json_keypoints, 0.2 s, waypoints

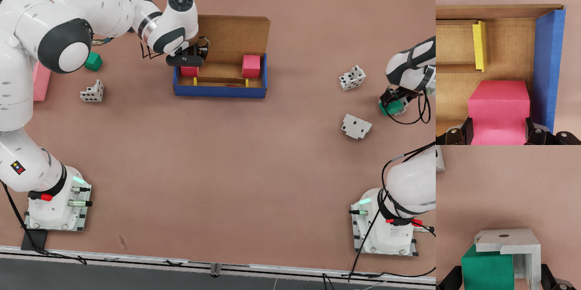R 392 -610 42, 0 0 -100, 29 -96 0, 88. L 505 148 58, 14 0 -99, -4 100 0, 56. Camera -302 3 1166, 39 1 -92, 7 -100 2
{"right": {"points": [392.6, -609.2, 162.1, 376.8, -557.8, 41.9, 407.9, -661.7, 42.3]}, "left": {"points": [488.1, 147.7, 176.8, 503.6, 186.2, 57.9, 506.4, 109.8, 58.1]}}

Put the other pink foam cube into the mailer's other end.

{"right": {"points": [392.8, -609.4, 162.4, 383.1, -576.8, 42.3, 402.4, -642.6, 42.5]}, "left": {"points": [488.4, 148.1, 177.2, 503.2, 191.6, 58.1, 506.5, 104.5, 58.6]}}
